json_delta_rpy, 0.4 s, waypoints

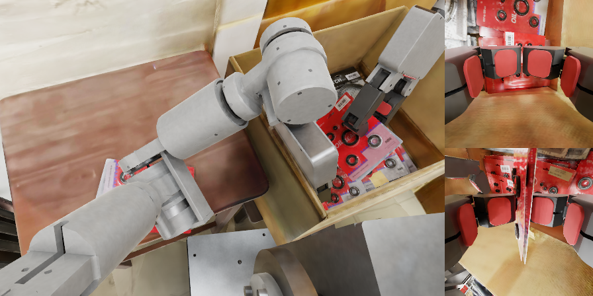R 324 -151 -10, -53 35 -77, 22 -83 -52, 1. L 243 -30 -77, -16 -36 -92, -94 -22 25, 0. Camera 72 266 622, 36 -14 -92, -11 -99 11

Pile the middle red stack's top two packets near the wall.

{"right": {"position": {"x": 0.1, "y": -0.1, "z": -0.2}, "rotation": {"roll": -0.1, "pitch": -0.1, "yaw": 0.2}, "grip": 0.00}, "left": {"position": {"x": 7.2, "y": -3.6, "z": 8.1}, "rotation": {"roll": -1.0, "pitch": -1.0, "yaw": 0.6}}}
